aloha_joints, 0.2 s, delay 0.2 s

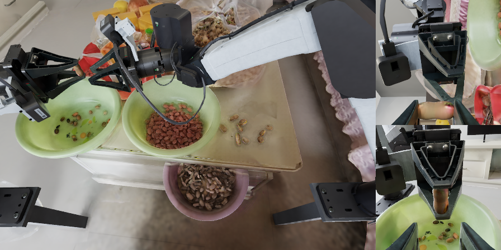R joints 57 137 94 37 -46 0, 238 168 157, -23 97 -7, 97 23 -7, 37. L joints -15 79 14 63 61 91, 233 206 174, 24 -97 -2, -3 1 -100, 31. Camera -68 -20 437, 53 -2 -85, -2 -100 1
[-0.262, 1.373, 0.237, 1.093, 1.070, 1.583, 0.31, 0.990, 2.387, 1.642, 0.650, -0.811, -0.003, 0.37]

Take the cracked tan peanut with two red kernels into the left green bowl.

[-0.292, 1.367, 0.288, 0.828, 0.969, 1.602, 0.29, 0.882, 2.177, 1.498, 0.389, -0.971, -0.240, 0.39]
